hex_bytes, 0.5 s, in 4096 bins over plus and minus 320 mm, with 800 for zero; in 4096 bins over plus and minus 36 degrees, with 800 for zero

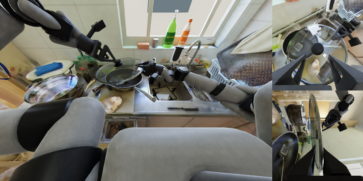R 5 209 387, -98 -10 14, 10 -100 -2, 15. L -133 161 384, 59 68 44, 69 -13 -72, 69. Base. Camera 501, 0 72 70, 100 0 0

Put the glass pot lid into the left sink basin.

75C8FA69FB064EC9F0FFF80F7FB75480081D80363980080080A
